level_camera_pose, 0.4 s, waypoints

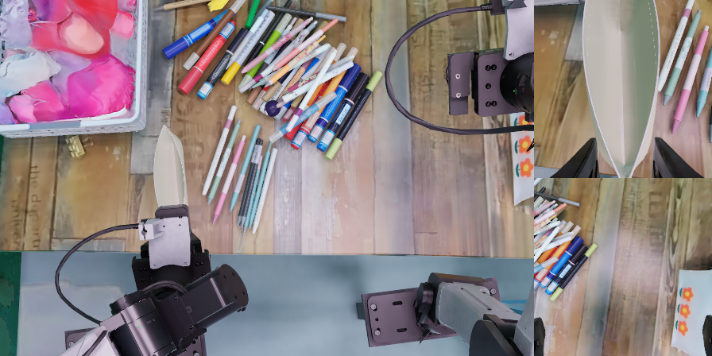R 264 736 273, -7 88 48, 99 1 13, 98. L -132 957 102, -8 70 71, 99 1 10, 34. Camera 1044, 0 98 19, 100 0 0
R566684318493588548599501513098 L467739276492570571599501510034

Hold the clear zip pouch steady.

L464740274510571569599502484023
